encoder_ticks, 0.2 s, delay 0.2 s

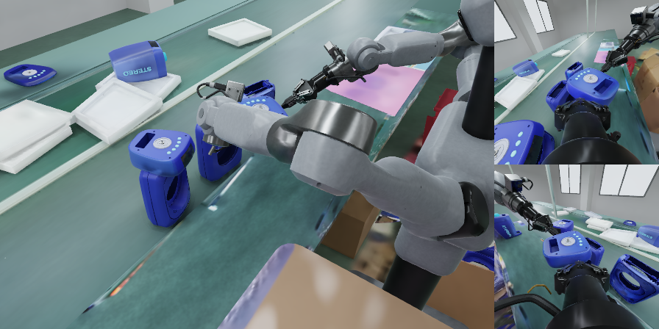R joints -120 -21 96 119 101 -33 3, 527 -92 268, 59 58 -56, 71 -70 2, 0. L joints 100 50 -60 -94 -99 3 37, 571 67 275, 34 -74 -59, -94 -34 -11, 0. Camera 43 823 888, 43 -64 -64, -83 -56 1
682,1806,3138,3398,3201,1674,2078,0,3190,2617,1368,980,920,2080,2470,0

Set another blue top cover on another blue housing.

646,1658,3143,3170,3180,1730,1978,0,3209,2676,1335,1042,821,2146,2393,0
